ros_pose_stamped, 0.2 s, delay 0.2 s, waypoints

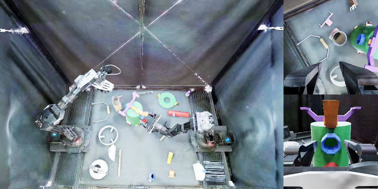R 131 -13 136, 54 84 -1, 84 -54 -1, 62. L 235 235 317, 8 -7 -99, -38 -93 4, 31. Camera -248 10 1228, 45 -1 -89, 0 -100 1
right_pose: {position: {x: 0.1310, y: -0.0131, z: 0.1356}, orientation: {x: -0.626, y: -0.337, z: -0.617, w: 0.339}}
right_gripper: {position: 0.0620}
left_pose: {position: {x: 0.2354, y: 0.2351, z: 0.3167}, orientation: {x: 0.980, y: -0.191, z: 0.045, w: 0.027}}
left_gripper: {position: 0.0307}

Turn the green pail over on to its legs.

right_pose: {position: {x: 0.1313, y: -0.0125, z: 0.1365}, orientation: {x: -0.624, y: -0.335, z: -0.619, w: 0.340}}
right_gripper: {position: 0.0585}
left_pose: {position: {x: 0.2359, y: 0.2355, z: 0.3158}, orientation: {x: 0.979, y: -0.196, z: 0.047, w: 0.027}}
left_gripper: {position: 0.0308}
